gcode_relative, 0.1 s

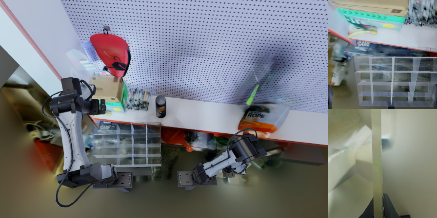R 61 -458 210, 0 -31 -95, -100 9 -3, 5. L 272 280 651, 49 2 -87, 2 -100 -1, 98. Camera -155 -42 1314, 53 -1 -85, -2 -100 0

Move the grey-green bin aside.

T1 G91 G1 X0.0 Y0.0 Z0.0 A0.2 B0.1 C0.0 S0.0
